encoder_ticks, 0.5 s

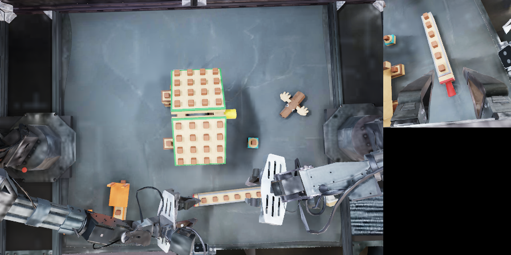R joints 15 -10 32 10 46 -155, -128 -121 142, -23 30 -93, 93 -20 -29, 31. L joints -33 14 29 81 26 -89, -185 16 78, 2 -75 -66, -96 16 -21, 49. Camera -8 15 856, 7 1 -100, -3 -100 -1
2221,1930,2417,2167,2573,282,31,1673,2202,2379,2967,2338,1036,49

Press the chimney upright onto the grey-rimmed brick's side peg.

2039,1836,2550,2503,2418,261,14,1768,2281,2136,2562,2424,1722,57
